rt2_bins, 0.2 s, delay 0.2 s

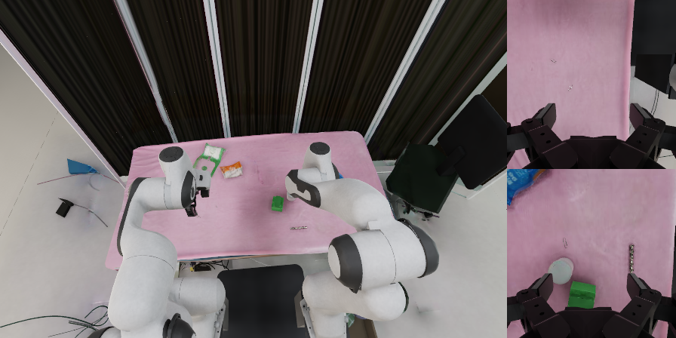R 427 -221 185, 1 -1 -100, -100 2 -1, 85. L 334 247 309, 1 -1 -100, -100 -2 -1, 85. Camera -132 21 1235, 55 -1 -83, -4 -100 -2

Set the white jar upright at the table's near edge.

0 141 135 111 127 128 128 0 128 128 128 128 128 128 0
